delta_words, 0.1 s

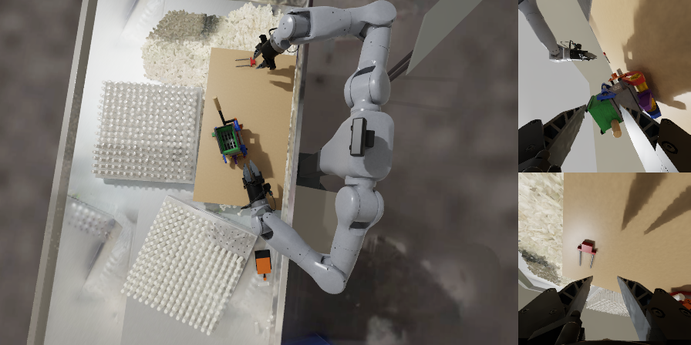R -14 1013 551, -57 82 -10, 32 11 -94, 39. L -51 973 99, -27 2 96, -48 86 -16, 52. Camera 1167, 0 100 7, 100 0 0

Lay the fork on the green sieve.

R right 15 down 19 away 42 tipnear 3 cw 13 tipright 7 open 1 L open 1
